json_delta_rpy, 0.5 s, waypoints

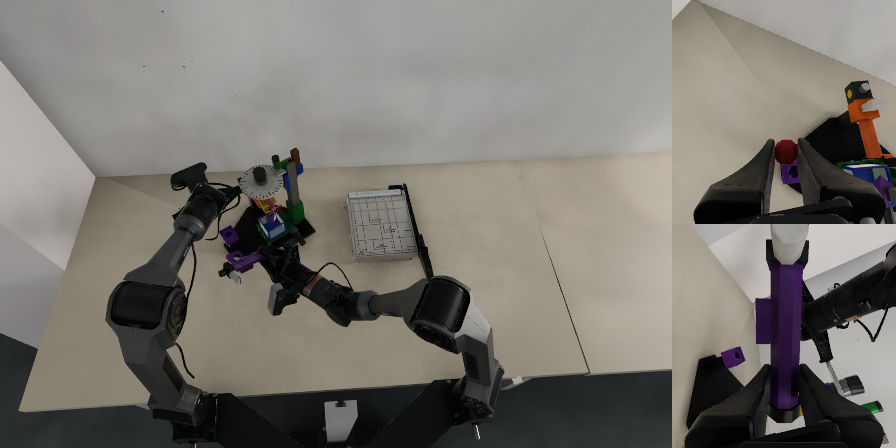R 301 142 178, 63 77 -6, 34 -21 92, 22. L 459 289 164, 52 27 -81, 46 -89 0, 18. Camera -130 5 992, 53 -3 -85, -6 -100 0

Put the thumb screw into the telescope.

{"right": {"position": {"x": 107.4, "y": 61.2, "z": -79.3}, "rotation": {"roll": -11.0, "pitch": -16.5, "yaw": -4.8}, "grip": 0.00}, "left": {"position": {"x": -0.2, "y": 0.1, "z": 0.0}, "rotation": {"roll": -0.1, "pitch": 0.0, "yaw": -0.1}, "grip": 0.00}}
